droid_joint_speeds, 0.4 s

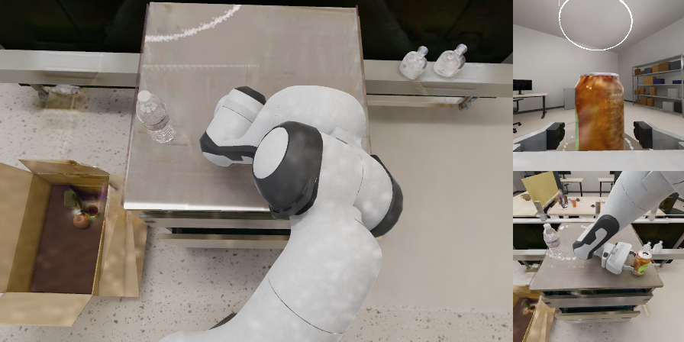R joints -34 64 38 -103 -84 54 -147, 443 -189 61, -51 -86 -1, -86 51 0, 78. Camera 146 -36 901, 31 0 -95, 1 -100 0

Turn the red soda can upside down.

[-0.09, -0.06, -0.05, -0.11, -0.04, 0.08, 0.01, 0.19]
